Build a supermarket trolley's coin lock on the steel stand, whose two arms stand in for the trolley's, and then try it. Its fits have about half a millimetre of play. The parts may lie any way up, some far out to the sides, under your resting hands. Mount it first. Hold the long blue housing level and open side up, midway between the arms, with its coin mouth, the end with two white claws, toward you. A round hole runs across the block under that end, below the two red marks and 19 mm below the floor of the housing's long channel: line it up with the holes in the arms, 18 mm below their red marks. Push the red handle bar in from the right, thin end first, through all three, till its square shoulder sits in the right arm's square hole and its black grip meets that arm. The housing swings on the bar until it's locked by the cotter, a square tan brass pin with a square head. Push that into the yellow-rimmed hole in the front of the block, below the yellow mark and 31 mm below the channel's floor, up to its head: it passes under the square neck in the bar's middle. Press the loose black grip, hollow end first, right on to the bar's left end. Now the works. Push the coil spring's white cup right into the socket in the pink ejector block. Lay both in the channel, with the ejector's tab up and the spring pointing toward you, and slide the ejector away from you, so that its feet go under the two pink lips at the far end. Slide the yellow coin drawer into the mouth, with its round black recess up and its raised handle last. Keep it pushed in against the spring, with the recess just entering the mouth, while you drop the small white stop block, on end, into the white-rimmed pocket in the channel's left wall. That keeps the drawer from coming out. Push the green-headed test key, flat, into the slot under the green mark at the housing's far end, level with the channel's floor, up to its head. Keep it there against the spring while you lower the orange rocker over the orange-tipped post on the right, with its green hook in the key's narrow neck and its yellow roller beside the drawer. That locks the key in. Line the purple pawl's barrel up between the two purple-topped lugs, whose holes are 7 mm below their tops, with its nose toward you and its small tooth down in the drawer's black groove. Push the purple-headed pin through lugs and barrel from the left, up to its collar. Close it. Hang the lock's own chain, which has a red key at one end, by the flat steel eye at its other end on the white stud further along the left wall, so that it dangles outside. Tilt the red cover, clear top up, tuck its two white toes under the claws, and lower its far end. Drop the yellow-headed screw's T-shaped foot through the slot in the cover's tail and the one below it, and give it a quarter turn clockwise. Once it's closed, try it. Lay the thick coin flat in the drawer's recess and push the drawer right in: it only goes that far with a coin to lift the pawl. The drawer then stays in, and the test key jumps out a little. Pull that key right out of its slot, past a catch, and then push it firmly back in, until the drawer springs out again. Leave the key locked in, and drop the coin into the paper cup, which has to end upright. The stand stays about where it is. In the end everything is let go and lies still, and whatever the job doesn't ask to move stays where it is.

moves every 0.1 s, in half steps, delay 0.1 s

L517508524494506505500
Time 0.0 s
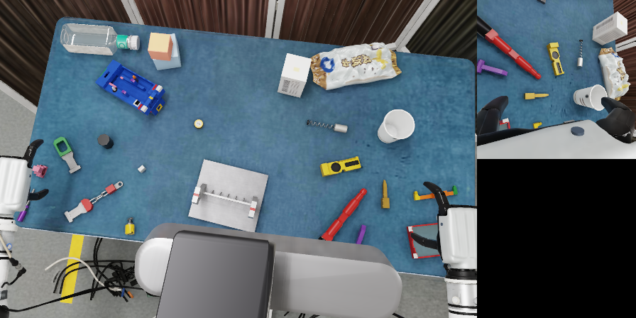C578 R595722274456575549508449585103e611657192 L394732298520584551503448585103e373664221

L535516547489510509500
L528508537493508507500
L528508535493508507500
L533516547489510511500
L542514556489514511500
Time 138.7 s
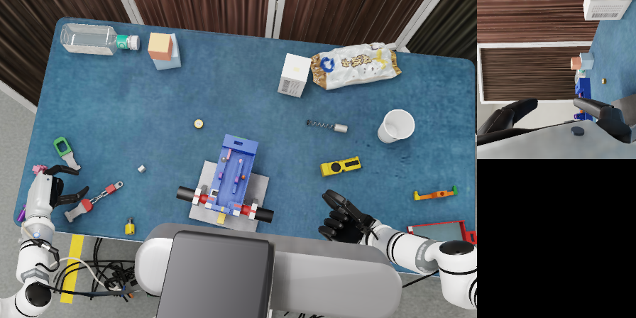C578 R548725282441501581499600498041e588619227 L406751293564564542433520571041e375665231

R505498506 L460502506493482511494
R505498506 L444506506490476517494
R505498506 L460502506495482513500
R505498506 L460504504493482513500
R505498506 L442508506488474517500
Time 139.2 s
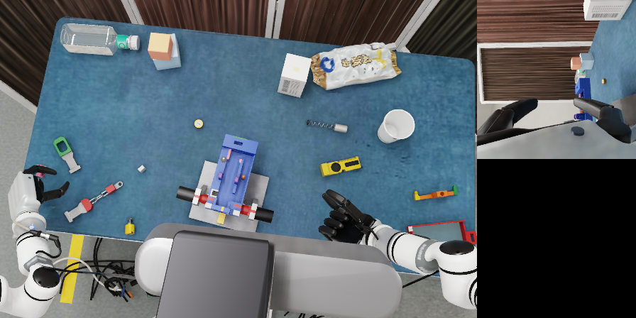C578 R548725282441501581499600498041e588619227 L396752294550573547421516560036e377666235

R505498506 L458502506493482513500
R503498506 L460502506495482513500
R502498504 L442508506490476517500
L458504506493482513500
L467504508495484511500
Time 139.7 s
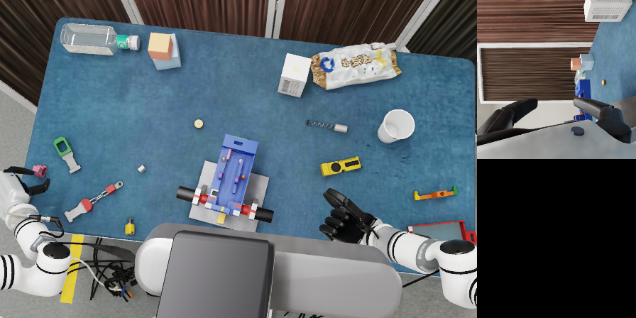C578 R549725282441501581500600499041e588619227 L382753296529582549409507541036e380668241

L462510506493482513500
L463508508493482513500
L480506504497490506500
L493510509
L497516510498498502500
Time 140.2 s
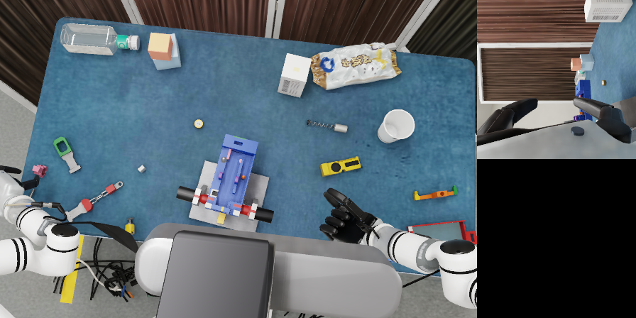C578 R549725283442501581500600499041e588619227 L375755297517586548405502531036e383671245

L501518510
L503516508
L501514506
L501514508498498500500
L501514508
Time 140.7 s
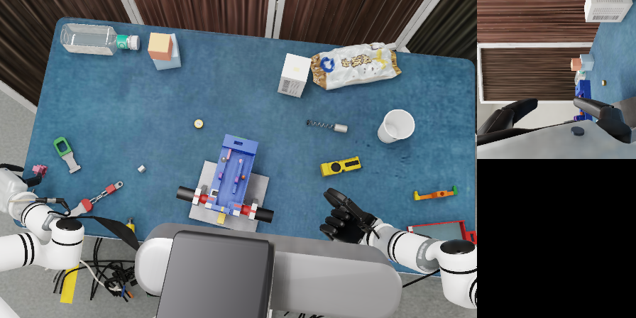C578 R549725283441501581500600499041e588619227 L375760299515587547404501530036e385674246

L501512508
L500506502
hold
hold
hold
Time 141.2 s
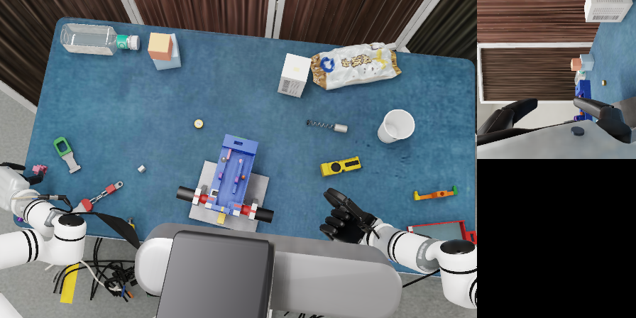C578 R549725283441501581500600499041e588619227 L375761300515587547404501529036e386675247

R498500502e504502500
R499500506500504504500e504504500
R499498512501510506500e502506504
R498498518497516510500e501506506
R496498523495518513500e501508508
R495494531494522517500e501510510
